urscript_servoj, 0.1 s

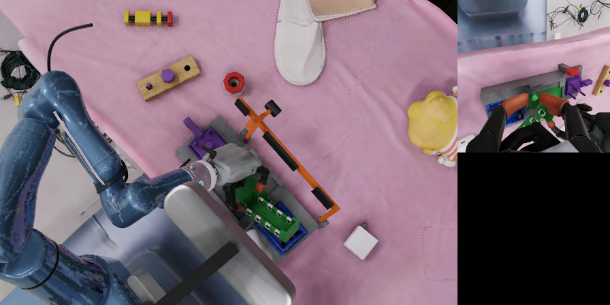R joints 53 -83 -10 -94 -110 65 -18, 228 -6 144, 18 35 -92, 8 93 37, 13, tips 28 107 108, 23 118 136, 4 69 73, -14 77 68, -33 79 67. L joints -46 -101 -34 -118 -1 77 55, 320 39 112, -22 -61 -76, 95 5 -32, 40, tips -17 91 122, -3 126 150, 7 71 81, 25 77 72, 45 80 77. Camera 223 -9 1374, 10 11 -99, 74 -67 0
servoj([0.9303, -1.4483, -0.1807, -1.6469, -1.9239, 1.1328, -0.3208]) # right
rq_move(224) # right
set_thumb([0.028, 0.107, 0.108]) # right
set_index([0.023, 0.118, 0.136]) # right
set_middle([0.004, 0.069, 0.073]) # right
set_ring([-0.014, 0.077, 0.068]) # right
set_little([-0.033, 0.079, 0.067]) # right
servoj([-0.7947, -1.7546, -0.5900, -2.0644, -0.0144, 1.3357, 0.9539]) # left
rq_move(152) # left
set_thumb([-0.017, 0.091, 0.122]) # left
set_index([-0.003, 0.126, 0.150]) # left
set_middle([0.007, 0.071, 0.081]) # left
set_ring([0.025, 0.077, 0.072]) # left
set_little([0.045, 0.080, 0.077]) # left

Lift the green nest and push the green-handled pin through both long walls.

servoj([0.9537, -1.4499, -0.1844, -1.6132, -1.9304, 1.1381, -0.2636]) # right
rq_move(255) # right
set_ring([-0.014, 0.077, 0.067]) # right
rq_move(255) # left
